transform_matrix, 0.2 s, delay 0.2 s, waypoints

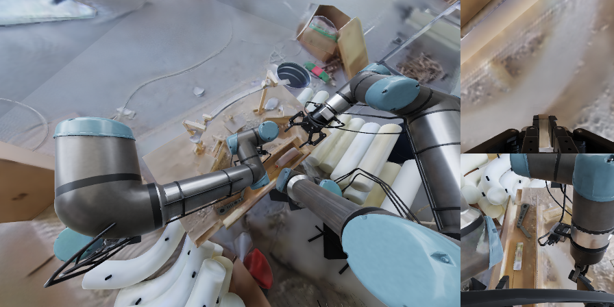R 253 -361 260, -30 55 -78, 88 47 0, 88. L 333 -231 56, 23 -4 -97, 15 99 -1, 15. Camera 74 -3 765, 29 -13 -95, -17 -98 9
right matrix: -0.367 0.882 -0.296 0.253 0.688 0.472 0.551 -0.361 0.626 -0.001 -0.780 0.260; gripper: 0.088
left matrix: -0.963 0.147 0.228 0.333 0.140 0.989 -0.044 -0.231 -0.232 -0.010 -0.973 0.056; gripper: 0.015

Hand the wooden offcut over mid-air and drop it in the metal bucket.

right matrix: -0.368 0.882 -0.295 0.253 0.688 0.472 0.551 -0.361 0.625 0.000 -0.781 0.260; gripper: 0.087
left matrix: -0.821 0.467 0.329 0.291 0.403 0.881 -0.246 -0.255 -0.405 -0.069 -0.912 0.143; gripper: 0.000
